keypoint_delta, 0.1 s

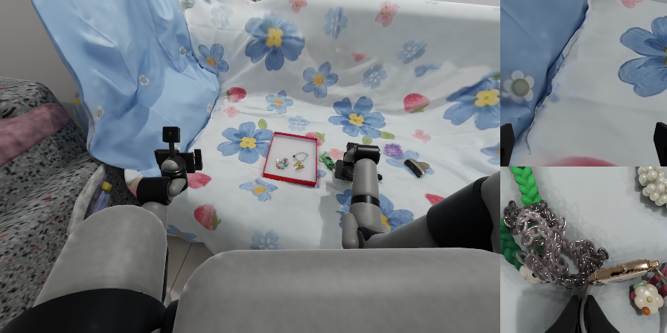R 385 595 517, 12 88 47, 97 0 -26, 6. L -216 436 477, -2 37 93, 100 0 2, 89. Base. Camera 617, 0 72 69, 100 -1 0

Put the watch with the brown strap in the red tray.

R500496498506501498495501501 L500500500500500500500500500 B500500500
